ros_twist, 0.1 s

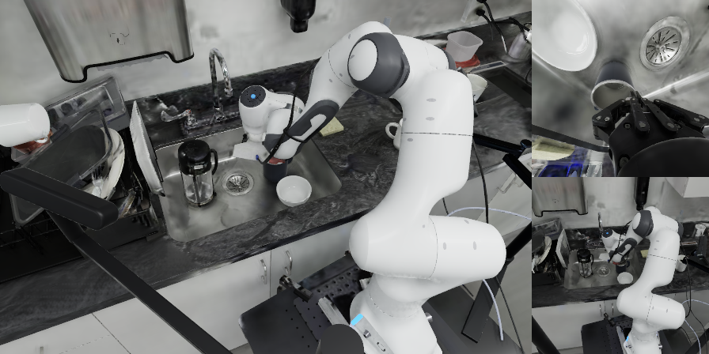R 636 -27 91, 23 -25 -94, 70 72 -2, 6. Camera -153 403 997, 57 -32 -75, -49 -87 0

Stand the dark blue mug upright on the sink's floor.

twist: {linear: {x: -0.002, y: -0.005, z: 0.000}, angular: {x: 0.00, y: 0.00, z: 0.00}}
gripper: {position: 0.000}
